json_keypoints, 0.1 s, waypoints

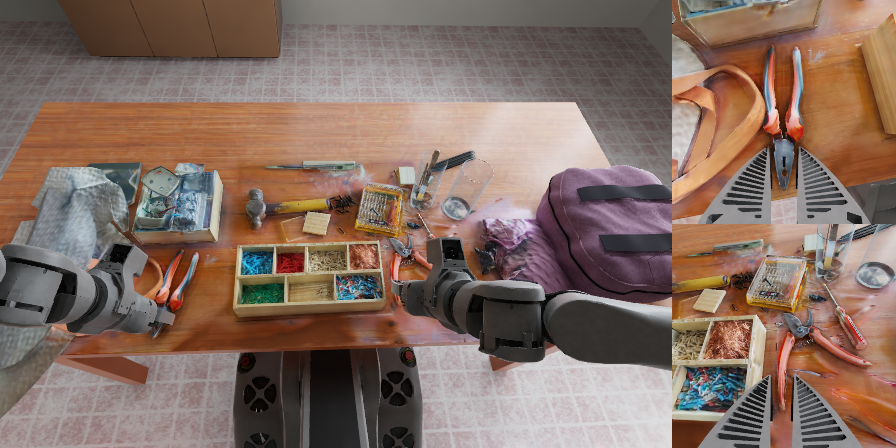R 460 -150 46, 46 14 -88, 3 -99 -15, 25. L 412 340 22, 18 -3 -98, -18 -98 0, 34. Camera 188 22 742, 52 -5 -85, -4 -100 3
{"right": {"points": [404.2, -167.3, 150.5, 459.1, -127.9, 48.8, 460.2, -172.8, 42.2]}, "left": {"points": [391.0, 343.5, 140.3, 407.3, 313.6, 22.1, 417.1, 366.6, 22.3]}}

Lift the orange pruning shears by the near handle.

{"right": {"points": [407.9, -163.6, 142.3, 463.2, -124.1, 40.9, 464.4, -169.0, 34.1]}, "left": {"points": [390.7, 343.7, 140.4, 406.8, 312.7, 22.4, 417.2, 366.7, 22.4]}}
